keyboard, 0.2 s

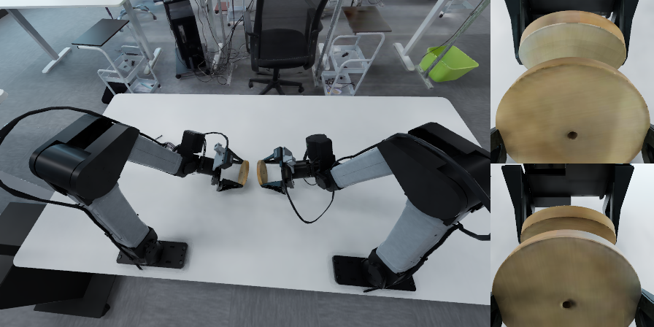R 45 560 289, -95 31 7, 7 0 100, 90. L -41 569 296, 93 36 -7, -7 -1 -100, 90. Camera 620, -4 86 50, 100 4 0

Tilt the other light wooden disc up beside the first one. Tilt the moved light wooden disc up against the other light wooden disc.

R> x16 L> x16
